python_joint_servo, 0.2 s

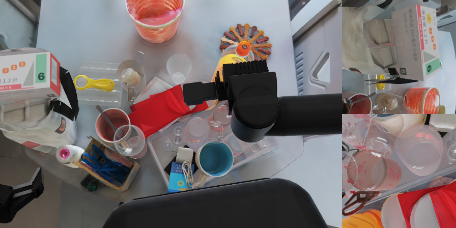R joints -53 -40 92 -120 34 87 89, 329 -178 129, -9 -13 -99, 99 -9 -8, 44. L joints 61 13 43 -158 29 46 -24, 250 337 258, 77 -20 -60, -25 -97 0, 107. Camera 159 20 898, 23 -3 -97, -14 -99 0
right.servo_j([-0.931, -0.703, 1.608, -2.089, 0.596, 1.526, 1.562])
right.gripper.move(0.044)
left.servo_j([1.058, 0.229, 0.745, -2.752, 0.499, 0.802, -0.422])
left.gripper.move(0.107)

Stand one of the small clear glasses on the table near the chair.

right.servo_j([-0.981, -0.718, 1.636, -2.127, 0.604, 1.553, 1.598])
right.gripper.move(0.033)
